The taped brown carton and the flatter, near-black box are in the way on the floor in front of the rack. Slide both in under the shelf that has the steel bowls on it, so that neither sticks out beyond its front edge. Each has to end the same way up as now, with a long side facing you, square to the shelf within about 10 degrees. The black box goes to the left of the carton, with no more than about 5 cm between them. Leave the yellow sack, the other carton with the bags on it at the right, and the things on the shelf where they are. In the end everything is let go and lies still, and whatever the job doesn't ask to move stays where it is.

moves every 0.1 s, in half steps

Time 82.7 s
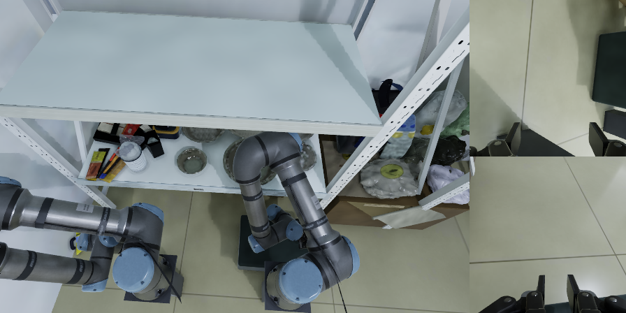C558 R602824322571564470476481405026 L407814315567574506574433504071

R520510502503500510500 L494514497506496499500
R518510502503500508500 L496514496506496499500
R516508502503500508500 L496512496506496499500
R516508502503500508500 L496512496
R514506503503500506500 L496510498
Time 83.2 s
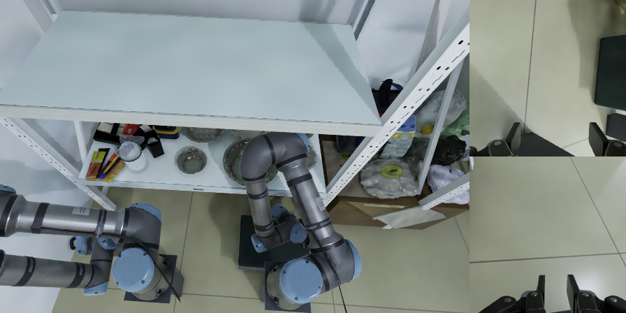C558 R605825323568568471477481404026 L406816314567574510574433504071

R512506501503500506500 L498510498
R512506501 L498510498504498500500
R510506501501500506500 L498508498
R510504501 L498508498
R508504501 L498508498
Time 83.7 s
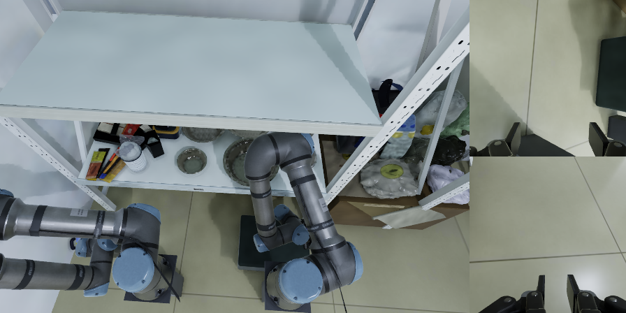C558 R606826322566569471478481404026 L405817314567574512574433504071

R508504503502500504500 L500508498502498500500
R508504503 L500508498
R508504503502502504500 L500506498502498500500
R508504503 L500506498
R508504503 L498506500504498498500
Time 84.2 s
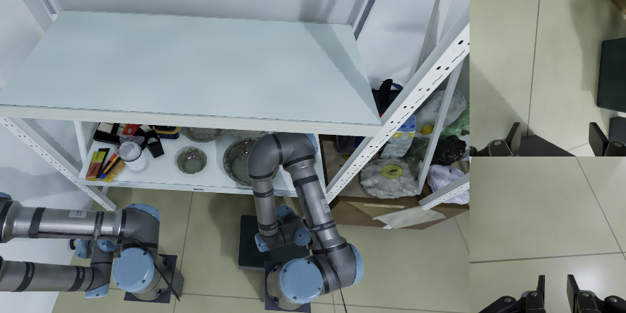C558 R608826322564571471477481404026 L405818313566574513574433504071

R506504503502500504500 L498506500
R507504505 L498508500
R507504505 L500506500
R504504504 L502506500
R504502502 L502504500
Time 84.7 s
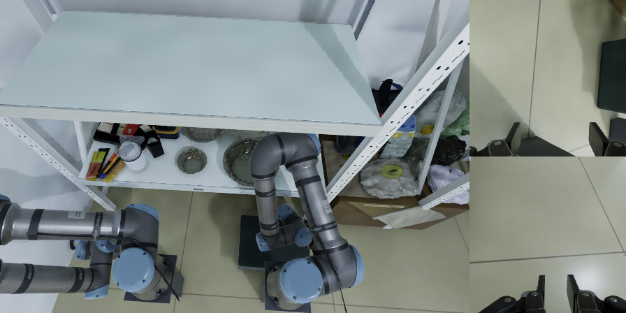C558 R609827322563572471478481404026 L404818313567573514573432503071

L502504500
hold
hold
hold
hold
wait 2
